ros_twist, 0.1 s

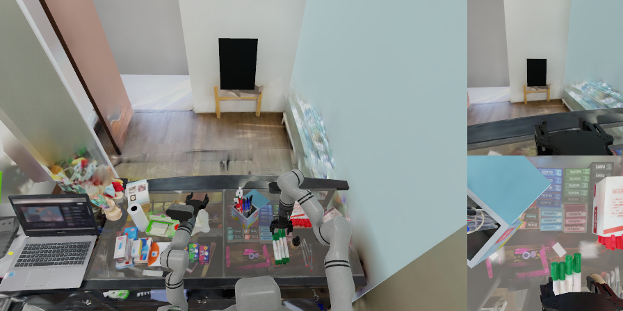R 388 -137 70, -14 1 -99, 0 -100 -1, 62. L 524 224 153, 94 -15 -29, -15 -99 2, 62. Camera -98 77 1091, 68 -1 -73, -1 -100 0

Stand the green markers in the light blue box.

right_twist: {linear: {x: -0.015, y: 0.001, z: -0.097}, angular: {x: 0.00, y: 0.00, z: 0.00}}
right_gripper: {position: 0.062}
left_twist: {linear: {x: 0.000, y: 0.000, z: 0.000}, angular: {x: 0.00, y: 0.00, z: 0.00}}
left_gripper: {position: 0.062}
